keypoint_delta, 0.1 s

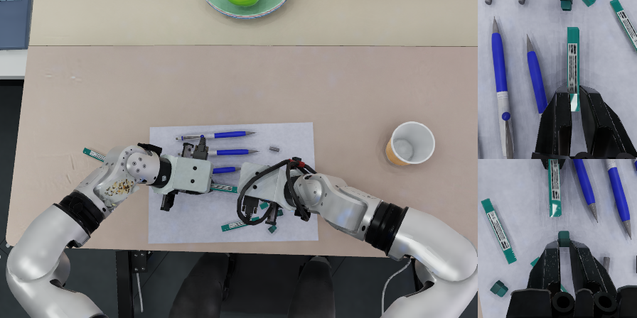R -8 829 96, -57 81 13, 19 -2 98, 9. L -95 841 105, 63 77 -10, -16 0 -99, 9. Camera 864, -5 98 18, 100 5 0

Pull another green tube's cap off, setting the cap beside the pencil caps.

R522498507497497520497498502 L506500495489508504488508486
